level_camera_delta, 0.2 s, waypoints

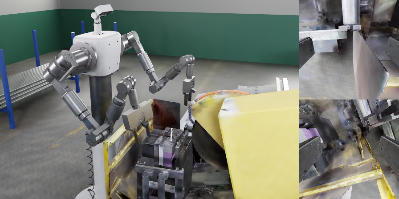R -33 743 1451, 20 98 2, -68 15 -71, 74. L 277 790 2122, -2 100 -2, -38 -2 -93, 94. Camera 868, 0 34 94, 100 0 0

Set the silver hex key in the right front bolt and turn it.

R550508603526548507476 L500500500500500500500
